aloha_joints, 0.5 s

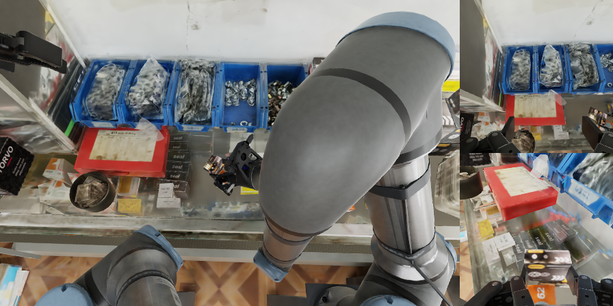R joints -38 -127 -149 58 98 -10, 378 42 44, 38 69 -62, 89 -45 5, 51. L joints -45 -53 -111 -86 69 42, 376 321 432, 48 -3 -87, -4 -100 1, 88. Camera 58 -10 734, 48 2 -88, 3 -100 -1
[-0.794, -0.921, -1.931, -1.501, 1.205, 0.738, 1.00, -0.671, -2.212, -2.607, 1.005, 1.702, -0.167, 0.59]

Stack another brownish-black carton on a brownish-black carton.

[-0.794, -0.921, -1.931, -1.501, 1.205, 0.738, 1.00, -0.673, -2.062, -2.618, 0.866, 1.703, -0.168, 0.12]
